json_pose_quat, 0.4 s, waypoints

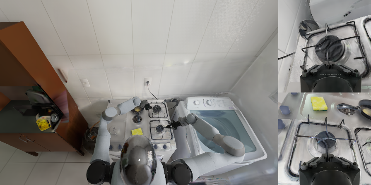R 438 -281 43, 12 64 -76, 99 1 17, 5. L 684 -157 45, 26 -64 -72, -94 0 -34, 5. Camera -117 -5 1136, 70 0 -72, 0 -100 0
{"right": {"position": [0.438, -0.281, 0.043], "rotation": [0.186, -0.639, -0.685, -0.295], "gripper": 0.005}, "left": {"position": [0.684, -0.157, 0.045], "rotation": [0.122, 0.614, -0.695, 0.353], "gripper": 0.005}}

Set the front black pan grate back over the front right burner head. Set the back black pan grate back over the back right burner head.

{"right": {"rotation": [0.186, -0.640, -0.684, -0.296], "gripper": 0.000}, "left": {"position": [0.686, -0.156, 0.045], "rotation": [0.125, 0.618, -0.693, 0.351], "gripper": 0.031}}
